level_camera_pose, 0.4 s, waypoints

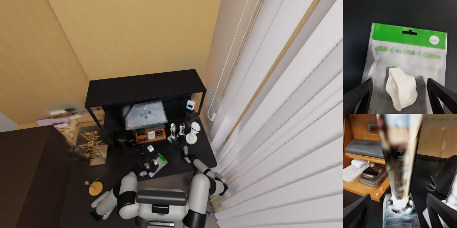R 58 1105 633, -55 14 82, 83 0 56, 68. L -108 1172 431, 37 79 49, 79 1 -61, 67. Camera 1199, 2 78 63, 100 -2 0
R514776408445514582583500556068 L473793358537579549579501439067

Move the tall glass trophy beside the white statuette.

R509776416445513582583500556068 L475784361537579549579501439069
